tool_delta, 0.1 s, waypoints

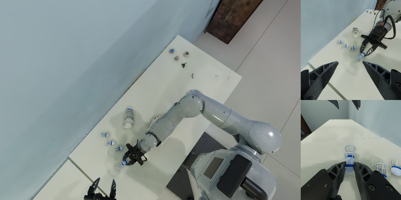R -150 998 -121, -67 50 -55, -63 0 78, 22. L -234 880 -203, 5 71 70, 99 6 -13, 69. Camera 1045, 0 96 26, 100 0 0

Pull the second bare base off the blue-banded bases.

R494501505500490500485 L486504523485495515498
